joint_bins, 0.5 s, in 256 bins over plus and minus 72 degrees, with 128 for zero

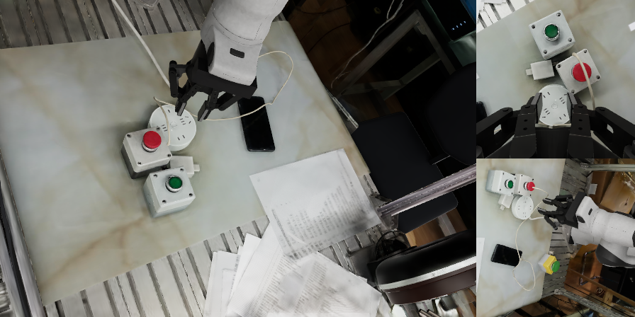R joints 0 5 -9 -139 -8 151 -20, 516 -94 169, 13 -10 -99, -46 -89 3, 32. Camera 810 -407 749, -26 51 -82, 40 83 39

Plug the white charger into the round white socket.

143 138 121 134 80 125 209 156
